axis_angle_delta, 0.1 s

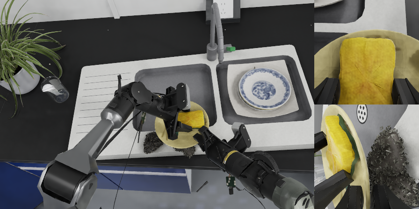R 298 1 132, 60 59 -54, -38 -39 -84, 5. L 363 40 140, 7 -60 -80, -100 -8 -2, 45. Camera 19 -8 855, 48 17 -86, 7 -98 -16

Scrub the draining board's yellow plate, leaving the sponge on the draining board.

right position: 0.5 0.3 1.2; rotation: 0.68 -0.73 -0.06 2.9; gripper: 0.0
left position: 1.5 2.7 0.0; rotation: 0.17 -0.98 -0.08 0.9; gripper: 4.0
